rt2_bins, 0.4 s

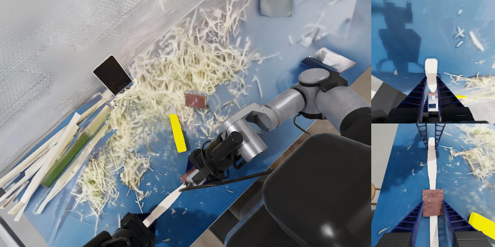R 212 91 15, 1 63 -78, 100 0 1, 51. L 211 281 12, 0 -38 -93, 100 -1 0, 26. Camera 231 95 979, 13 -11 -98, -69 -72 -1

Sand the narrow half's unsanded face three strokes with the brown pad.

0 128 112 128 128 128 128 231 128 128 128 128 128 128 255
